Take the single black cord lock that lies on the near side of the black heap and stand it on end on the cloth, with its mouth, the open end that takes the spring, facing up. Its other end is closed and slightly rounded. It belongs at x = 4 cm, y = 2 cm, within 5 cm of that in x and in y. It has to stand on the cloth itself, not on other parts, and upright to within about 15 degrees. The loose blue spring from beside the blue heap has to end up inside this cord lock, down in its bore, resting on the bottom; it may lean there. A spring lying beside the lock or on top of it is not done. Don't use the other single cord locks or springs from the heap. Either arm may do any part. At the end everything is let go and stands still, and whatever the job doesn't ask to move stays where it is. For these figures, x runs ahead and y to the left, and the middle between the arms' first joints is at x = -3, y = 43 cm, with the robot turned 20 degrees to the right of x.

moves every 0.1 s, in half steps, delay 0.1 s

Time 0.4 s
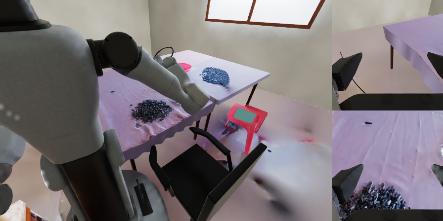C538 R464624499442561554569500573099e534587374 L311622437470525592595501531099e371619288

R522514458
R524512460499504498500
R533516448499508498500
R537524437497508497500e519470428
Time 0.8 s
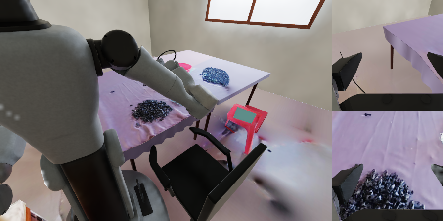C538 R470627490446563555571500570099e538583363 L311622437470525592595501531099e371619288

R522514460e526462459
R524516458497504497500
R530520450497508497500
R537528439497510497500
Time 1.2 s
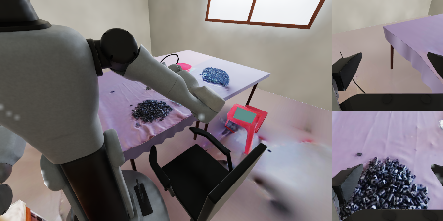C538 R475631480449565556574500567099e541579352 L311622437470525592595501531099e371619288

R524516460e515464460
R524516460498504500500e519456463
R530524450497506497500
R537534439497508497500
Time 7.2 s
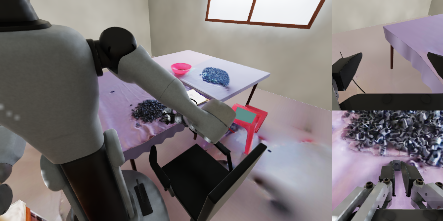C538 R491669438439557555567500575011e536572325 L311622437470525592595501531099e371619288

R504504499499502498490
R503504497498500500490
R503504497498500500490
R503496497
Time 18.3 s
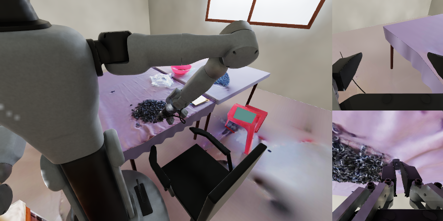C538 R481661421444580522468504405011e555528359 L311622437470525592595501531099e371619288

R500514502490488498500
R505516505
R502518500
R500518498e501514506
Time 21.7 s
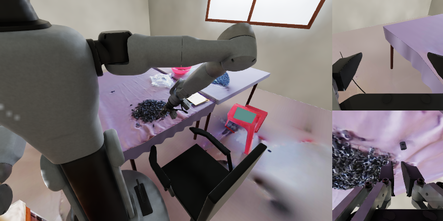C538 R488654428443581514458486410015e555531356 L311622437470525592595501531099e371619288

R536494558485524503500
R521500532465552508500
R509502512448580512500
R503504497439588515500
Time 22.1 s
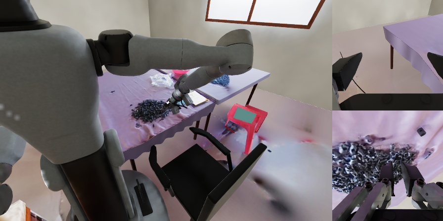C538 R492653435444581516430463439015e554536356 L311622437470525592595501531099e371619288

R501502496439590516500
R500500500441590517500e498516489
R500502498441588517500e502490509
R504506493433592515500
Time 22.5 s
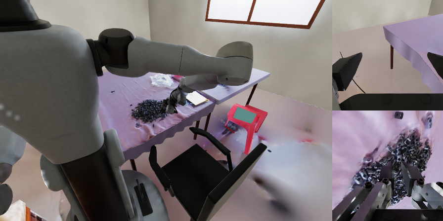C538 R491653436444581517419442508015e554539353 L311622437470525592595501531099e371619288

R507506489426600518500
R503504488421608521500e505454540
R504504484415616521500e504456538
R505506481410620524500e502470525
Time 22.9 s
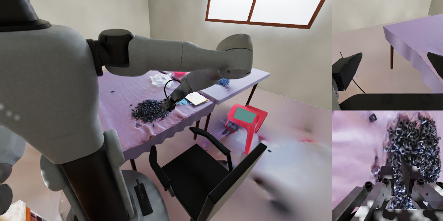C538 R492653438444581519448448568015e555536356 L311622437470525592595501531099e371619288

R501506478408622526500e502488511
R516506504431594521500
R527504533458560515500
R532504540486524505500
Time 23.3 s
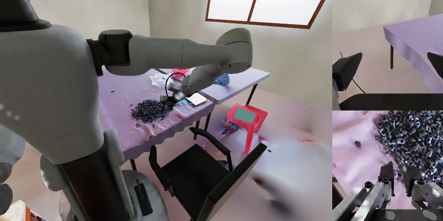C538 R494653440444581518506482598015e555534360 L311622437470525592595501531098e371619288

R534506547496516501500
R535508551493520504500
R539508561493520504500
R532508538496514501500e498516516
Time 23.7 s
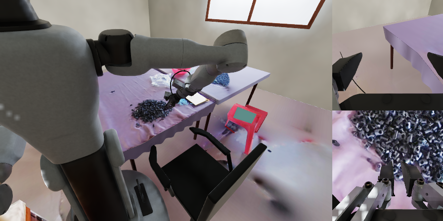C538 R500654451444580522519487597015e555536366 L311622437470525592595501531098e371619288

R532510538496514501500e498518516
R532512548495518505500
R541514563494522507500
R530512538495514503500
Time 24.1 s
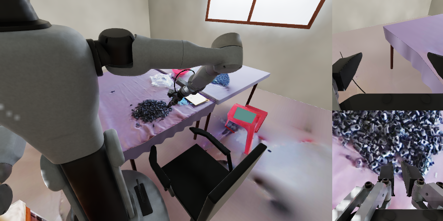C538 R506655462444578527532490594015e554538372 L311622437470525592595501531098e371619288

R533518534495514503500
R531520544493518504500
R536522549493518503500
R530520538495514503500
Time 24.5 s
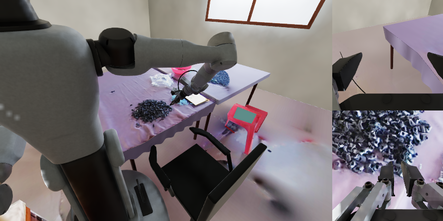C538 R511658471445578530543495590015e552538381 L311622437470525592595501531098e371619288

R527520525497510503500
R523520518498508501500
R519520515496508501500
R514516511496506501500
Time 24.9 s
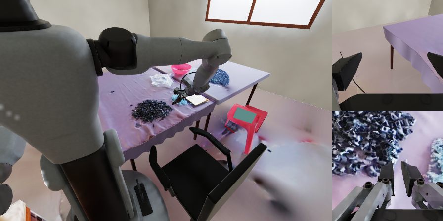C538 R515661476445577533550498587015e550537390 L311622437470525592595501531098e371619288

R513514507498504500500e490498524
R511514505498504500500e491500521
R509512506
R510510509498504501500
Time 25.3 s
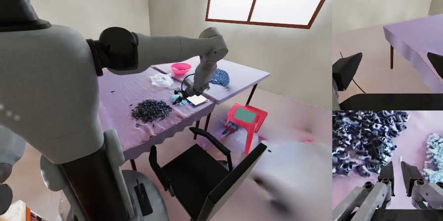C538 R516663479445577534552499585015e548537395 L311622437470525592595501531098e371619288

R511510507
R506508499
hold
hold
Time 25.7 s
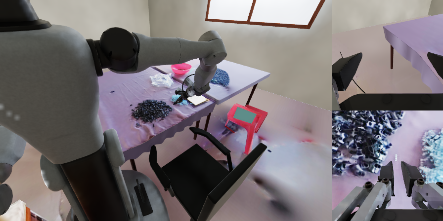C538 R518664480446577534554500584015e548540394 L311622437470525592595501531098e371619288

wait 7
R493508504
R488516509
R489510510
R491508510
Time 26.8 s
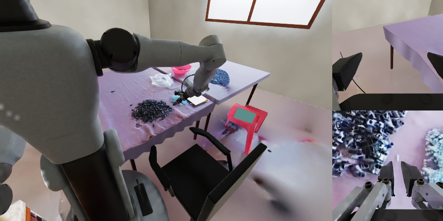C538 R516666480445577534553500585015e548544392 L311622437470525592595501531098e371619288

R494510509
R492512508
R494510509
R494510507
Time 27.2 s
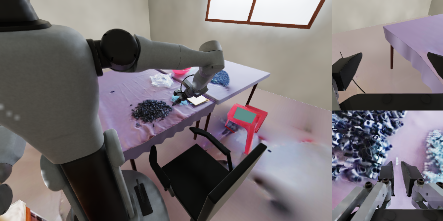C538 R515668482446577534553500585015e548548391 L311622437470525592595501531098e371619288

R495512503
R498510501
R500506502
hold
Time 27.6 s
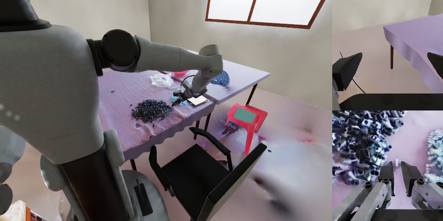C538 R514669482445576534553500585015e548551391 L311622437470525592595501531098e371619288

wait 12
R501504496
R501506494
R501506496
R501504496
R501504494498502500495
R501506494498502500495
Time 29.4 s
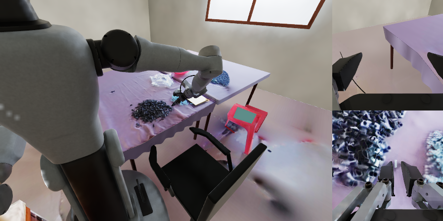C538 R514669483445576535554500584014e548552390 L311622437470525592595501531098e371619288

R503504495500500498492
R505504497500500498493
R505504497499502498495
R504504499
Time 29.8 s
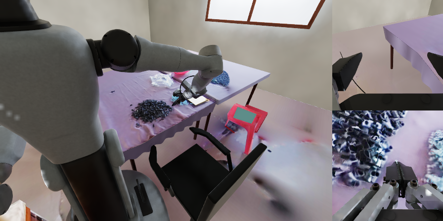C538 R514670482446576535554500584003e548551390 L311622437470525592595501531098e371619288

R504502499
R504502499
R504502499
R504496499
R504490499
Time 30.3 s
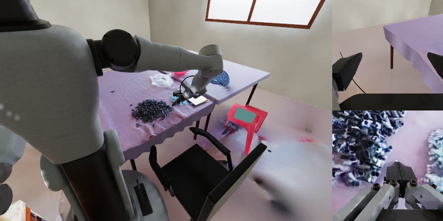C538 R514670482446577535554500584002e548549391 L311622437470525592595501531098e371619288

R502476499
R500460500
R497470503
R496490501
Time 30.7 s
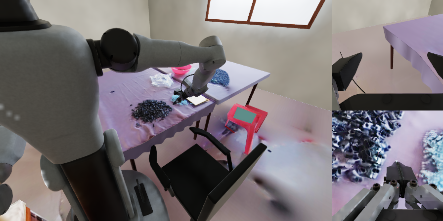C538 R516665482447577535555500584002e548543393 L311622437470525592595501531098e371619288

R494496501
R495494503
R495494505
R494492507
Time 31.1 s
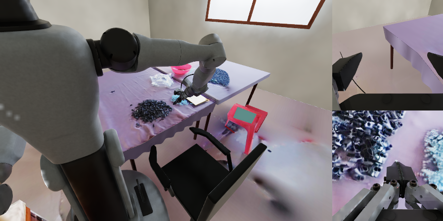C538 R516665481447577534555500584002e548542393 L311622437470525592595501531098e371619288

R495494505
R498498501
hold
hold
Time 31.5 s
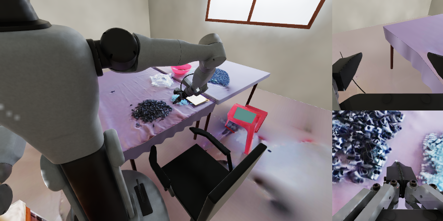C538 R515665482446577535554500584002e548540395 L311622437470525592595501531098e371619288

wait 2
R506482493504496499500
R493478488504494499500
R482472473504486493500e521502443
R468460453508484494500e542540366
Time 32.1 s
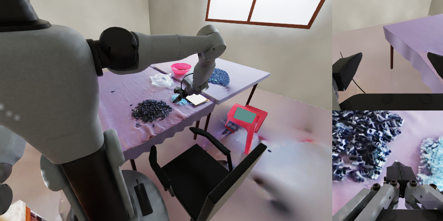C538 R514662478446578533549498587002e549536392 L311622437470525592595501531098e371619288

R466436451516484493500e539534349
R454444459517486496500
R449468453515484497500
R468488468533454483500
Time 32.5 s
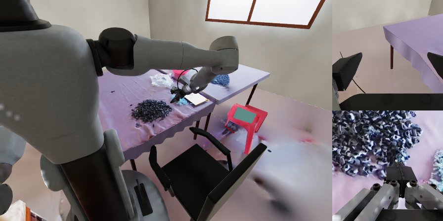C538 R508654468447577535539486591002e554541373 L311622437470525592595501531098e371619288

R486494489552426469500
R493496503560416465500
R496498499558416464500
R498498500558418464500
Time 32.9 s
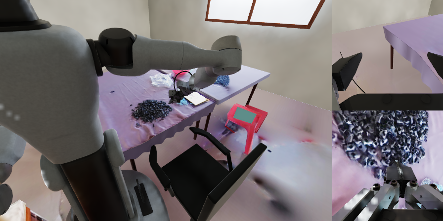C538 R507654466446577534476447581002e554540370 L311622437470525592595501531098e371619288

R497496503560418465500e499520485
R496498501560414463500
R492498500564410462500
R477498474545440465500
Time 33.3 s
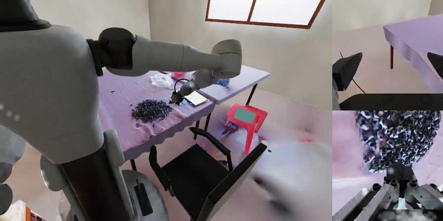C538 R507654467447577535429436531002e554541366 L311622437470525592595501531098e371619288

R465498447526472467500e506470450
R448494432512494474500e503462443
R446494432508500475500
R452494442506500481500
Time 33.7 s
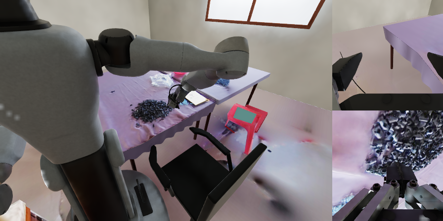C538 R502655456462583541413453515002e554538358 L311622437470525592595501531098e371619288

R452494444506500483500
R454498440507502477500
R456500441505502481500
R452500440502502482500
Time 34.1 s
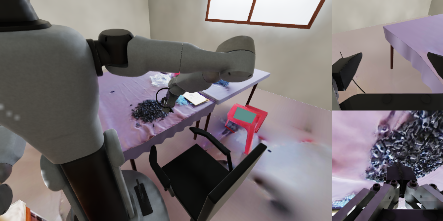C538 R495654446476586546407466515002e554537351 L311622437470525592595501531098e371619288

R457502437504502476500
R454502440503500480500
R451502439502500482500
R457504439503502478500
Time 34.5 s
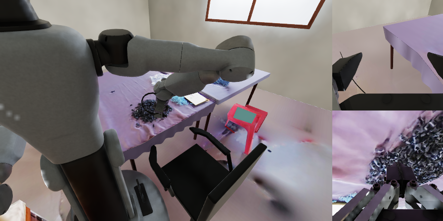C538 R490655436492587549403482516002e554538355 L311622437470525592595501531098e371619288

R452506440502500482500
R459506447500500484500
R469508456499500485500
R471506465500500490500
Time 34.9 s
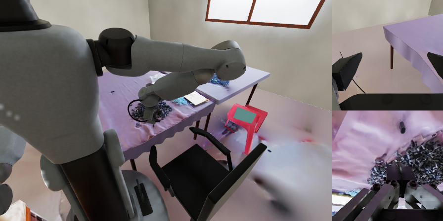C538 R484656426505586551402495518002e554543366 L311622437470525592595501531098e371619288

R479506468500500492500
R484504482
R490510491
R499514498
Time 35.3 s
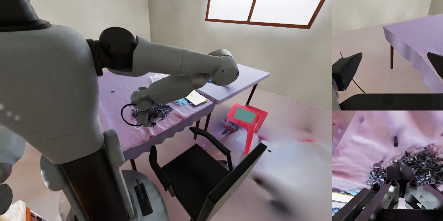C538 R481657422508586551402499517002e553549370 L311622437470525592595501531098e371619288

R502518499
R500516500
R500510500
R500510500
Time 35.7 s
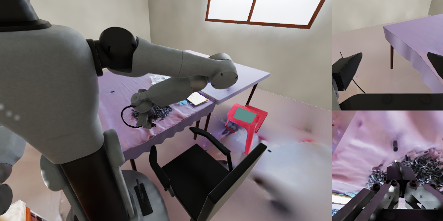C538 R481660422508586551402499518002e552552369 L311622437470525592595501531098e371619288

R500514500
R500510500
R500504500
hold
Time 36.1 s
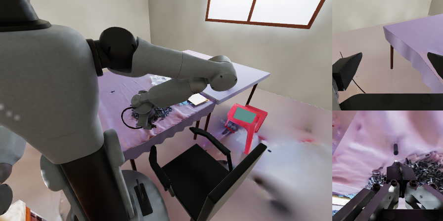C538 R481661422508586551402499518002e552553368 L311622437470525592595501531098e371619288

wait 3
R500506500
R500512500
R500510500
R500508498
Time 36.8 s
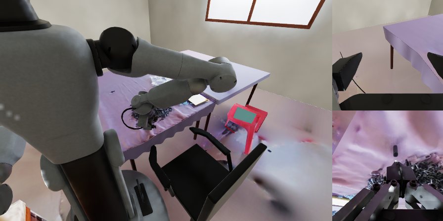C538 R481663422508586551402499518002e552554367 L311622437470525592595501531098e371619288

R500508500
R500506500
R500504500
hold
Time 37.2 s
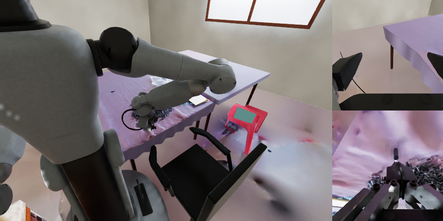C538 R481664422508586551402499518002e552555367 L311622437470525592595501531098e371619288

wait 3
R500502500
R500504500
R500504500
R500504500
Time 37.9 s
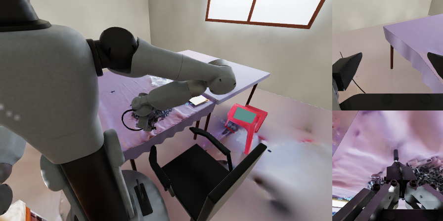C538 R481664422508586551402499518002e551556366 L311622437470525592595501531098e371619288

R500504498
R500504498
hold
hold
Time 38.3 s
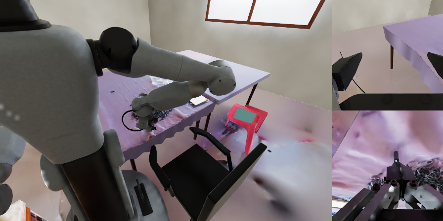C538 R481665422508586551402499518002e551556366 L311622437470525592595501531098e371619288

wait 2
R500500500500500500507
R500500500500500500507
R500500500500500500506
hold
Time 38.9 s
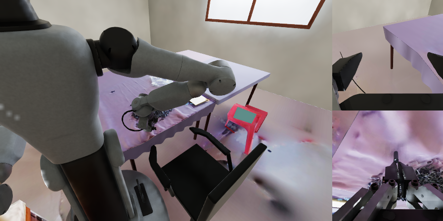C538 R481665422508586551402499518006e551556366 L311622437470525592595501531098e371619288

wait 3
R500496500
R500490500
R500472500500500500540
R500456500500500500540
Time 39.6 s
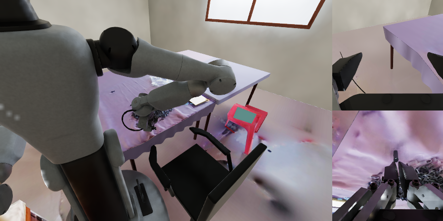C538 R481663421508586551402499518017e552553367 L311622437470525592595501531098e371619288

R498432510500500500533
R500416516500500500515
R498422526502500500505
R500438527e506458499
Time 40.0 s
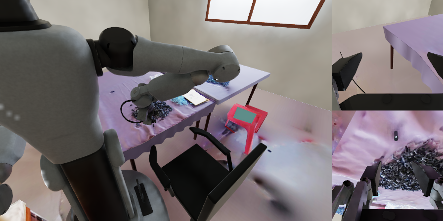C538 R482650424509586550402499518049e553544371 L311622437470525592595501531098e371619288

R502464519e503478497
R500484510
hold
hold
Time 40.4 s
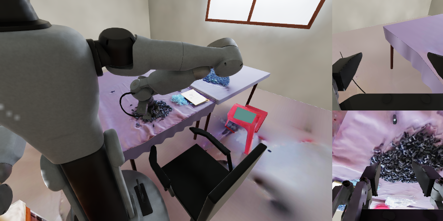C538 R482645426509586551402499518049e554541371 L311622437470525592595501531098e371619288

hold
hold
hold
hold
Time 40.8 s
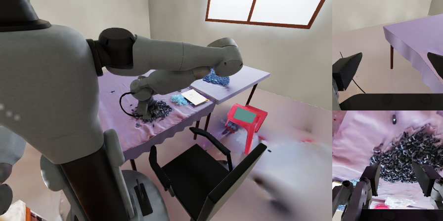C538 R482645426509586551402499518049e554541371 L311622437470525592595501531098e371619288

hold
hold
hold
hold
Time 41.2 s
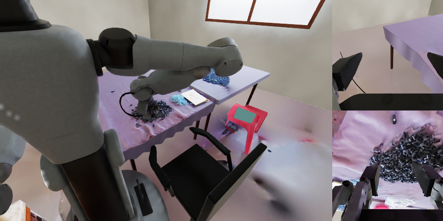C538 R482645426509586551402499518049e554540371 L311622437470525592595501531098e371619288

hold
hold
hold
hold
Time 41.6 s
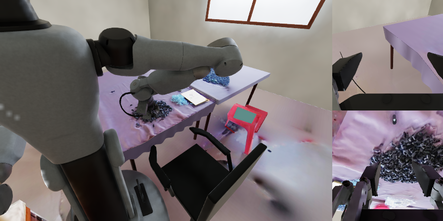C538 R482645426509586551402499518049e554540371 L311622437470525592595501531098e371619288

done
